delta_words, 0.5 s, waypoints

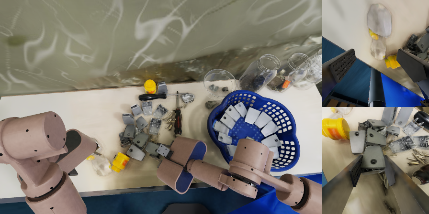R -22 623 100, -55 76 34, 52 -1 85, 40. L -249 565 58, 0 100 3, 74 -2 67, 82. Camera 667, -1 91 40, 100 1 0

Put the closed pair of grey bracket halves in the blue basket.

R right 134 up 61 away 59 tipaway 3 cw 5 tipleft 1 close 20 L tipaway 0
